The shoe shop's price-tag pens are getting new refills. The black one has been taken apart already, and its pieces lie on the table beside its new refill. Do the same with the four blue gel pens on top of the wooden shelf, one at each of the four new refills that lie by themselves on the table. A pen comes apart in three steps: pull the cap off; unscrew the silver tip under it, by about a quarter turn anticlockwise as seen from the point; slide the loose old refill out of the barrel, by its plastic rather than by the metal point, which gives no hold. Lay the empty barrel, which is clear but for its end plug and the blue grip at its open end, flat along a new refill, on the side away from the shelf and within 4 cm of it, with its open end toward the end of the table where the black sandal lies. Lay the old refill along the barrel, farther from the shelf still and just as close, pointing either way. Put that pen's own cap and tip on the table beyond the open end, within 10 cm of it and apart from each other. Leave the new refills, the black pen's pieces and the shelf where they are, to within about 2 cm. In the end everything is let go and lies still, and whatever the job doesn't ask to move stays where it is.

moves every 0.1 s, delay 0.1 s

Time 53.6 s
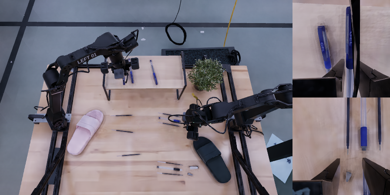C566 R549752324459591508518499598026 L472717378513599503401513490009

L522495466499486496492
L521495465498486495492
L519495465498486495492
L516496467498487495492
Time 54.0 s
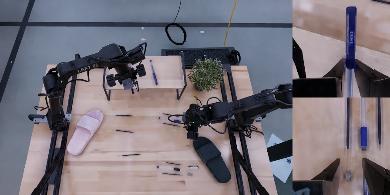C566 R549752324459591508518499598026 L481715365519598504406519471009

L513496469497489496492
L510497474497491497492
L507497480498493497492
L504498488499495498492
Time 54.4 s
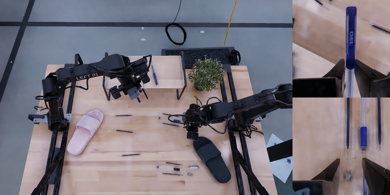C566 R549752324459591508518499598026 L486713353523597504412522457009

L502500495
hold
hold
hold
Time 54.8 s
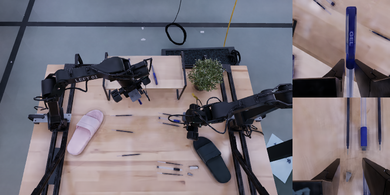C566 R549752324459591508518499598026 L487713350524597504414523454009

hold
hold
L502502497499498500492
L504505493498496500492
L506507488498494501492
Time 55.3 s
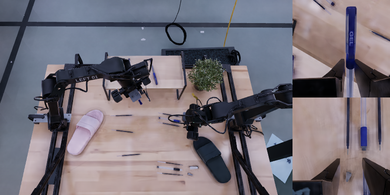C566 R549752324459591508518499598026 L487713350524597504415523453009

L507510484497493501492
L508512481496490502492
L509514477495489502492
L510515474495487502492
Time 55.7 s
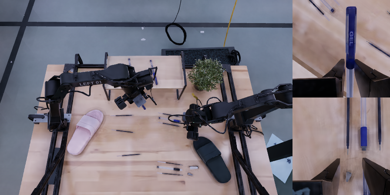C566 R549752324459591508518499598026 L489716345522597503419520444009

L510516471495486502492
L510518469495485503492
L508520466495484503492
L508520464495484503492
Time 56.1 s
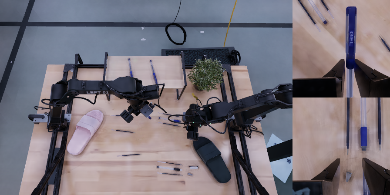C566 R549752324459591508518499598026 L494724332518598500433512427009

L506521463495483504492
L504521463496482504492
L503522462497482504492
L501522461497482504492
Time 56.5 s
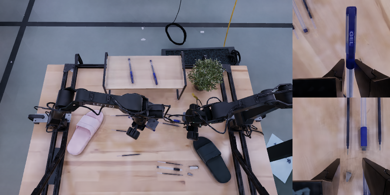C566 R549752324459591508518499598026 L496732317513599498452504412009

L499522462497483504492
L498521463498483503492
L496521464498483503492
L494520465498484503492
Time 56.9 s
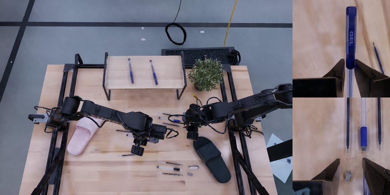C566 R549752324459591508518499598026 L495741301509600497474500403009

L493520468499485504492
L493518471499486504492
L493516474500487503492
L493514477500489502492
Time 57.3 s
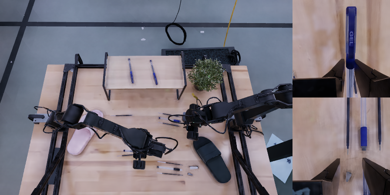C566 R549752324459591508518499598026 L492749289504600498495498400009

L493512481500491501492
L494509485500493501492
L496507490500494501492
L497505494500497501492
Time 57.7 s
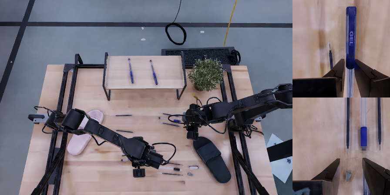C566 R549752324459591508518499598026 L490753282502600499506498400009

L499502497
hold
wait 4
R497500496500499501500 L500504500
R493500491500498502500 L500508500
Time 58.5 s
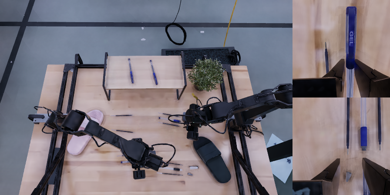C566 R549752324459591508518499598026 L489754281502600499509499400009

R492499491500498503500 L500509500
R491498491500499503500 L500509500
R490499490500499503500 L500509500
R491499490 L500508501
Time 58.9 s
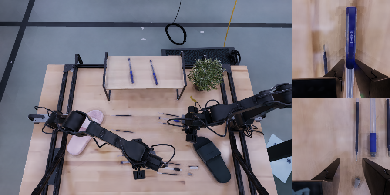C566 R546752321456589508515499599026 L489757281502600499509499400009

R491498490500498502500 L500506500
R490498490500498503500 L500505500
R492499491500498503500 L499504500
R491499491500498502500 L499503500500500500516
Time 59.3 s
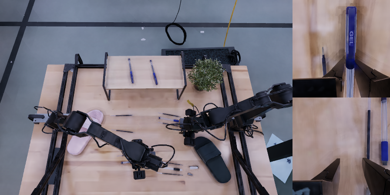C566 R542752316453588506513500599026 L489759281502600499509499400009

R490498489500498502500 L499501500500500500516
R491498491500499503500 L500500500500500500513
R491498491500499503500 L500499500
R491499490500498503500 L500497501
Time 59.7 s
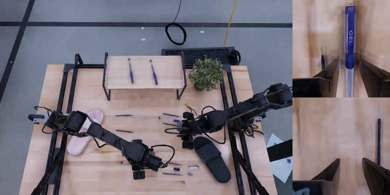C566 R539751313450586506511500599026 L489760281502600499509498400023

R491498490500498502500 L500496500
R491498491500498502500 L496497500501499493500
R490498489500498503500 L492497499501499487500
R491498490500499503500 L492498498501500487500
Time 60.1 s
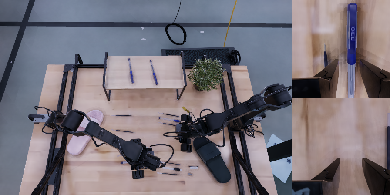C566 R536751309447585504508500600026 L488759281507600500509499400023

R491498491500499503500 L492497499501500487500
R491499491500498502500 L492498499501500485500
R491498490500498502500 L492498499501499486500
R492498491500498502500 L493498499501499488500
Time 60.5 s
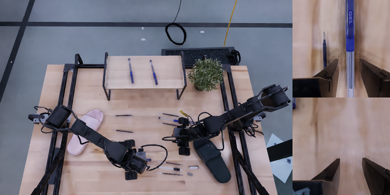C566 R532751305444583503506500600026 L484758280526597501508499400023

R492498492500499503500 L494497500501500489500
R493499493 L494498499501500489500
R493498493500499502500 L494498499501500490500
R496499496 L497498500500499494500
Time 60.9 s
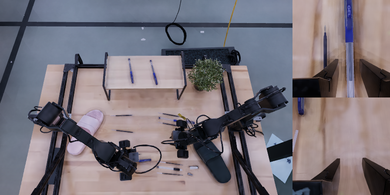C566 R529751302442581503504500600026 L482757280541591503508499400023

R497499496 L497497500500500495500
R496499495500499501500 L497497499501500494500
R495499495 L497496499501500493500
R495499496500499502500 L497497499500500494500
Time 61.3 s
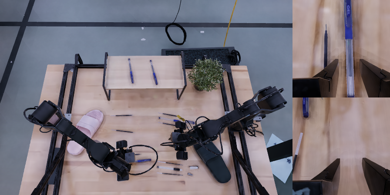C566 R528751300441581502503500600026 L480756280548588503508499400023

R496498496 L497497500500500494500
R497499497 L498497500500500495500
R497500497 L498497500501499495500
R497499497500499501500 L498498500500499497500
